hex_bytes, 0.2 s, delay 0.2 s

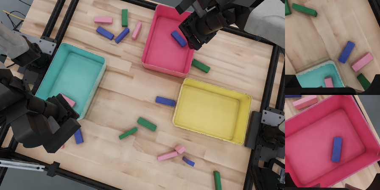R 196 614 296, -26 94 24, 70 1 71, 50. L -258 593 45, 22 96 -17, -69 2 -72, 48. Camera 710, 0 99 17, 100 0 0

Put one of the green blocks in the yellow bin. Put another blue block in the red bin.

6967BC80B83B86F76054188485F9317AB7A5957559
